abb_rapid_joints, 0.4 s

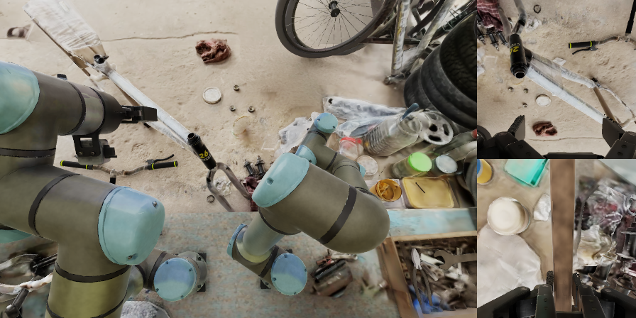R joints 55 -75 122 -138 -90 -66, 467 -336 182, 0 -1 -100, -53 85 0, 23. L joints 71 -122 93 -91 -83 -16, 370 225 692, 49 -3 -87, 1 100 -3, 88. Camera 77 1 1135, 38 -4 -93, -4 -100 3
T_ROB_R: MoveAbsJ [55.2,-74.7,122.2,-138.2,-90.4,-66.0], vmax, fine, tool0;
T_ROB_R: g_MoveTo 23.1;
T_ROB_L: MoveAbsJ [71.5,-122.0,93.4,-90.7,-83.3,-15.6], vmax, fine, tool0;
T_ROB_L: g_MoveTo 87.6;

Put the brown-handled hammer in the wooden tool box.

T_ROB_R: MoveAbsJ [54.2,-77.4,120.8,-134.3,-90.4,-66.5], vmax, fine, tool0;
T_ROB_R: g_MoveTo 0.0;
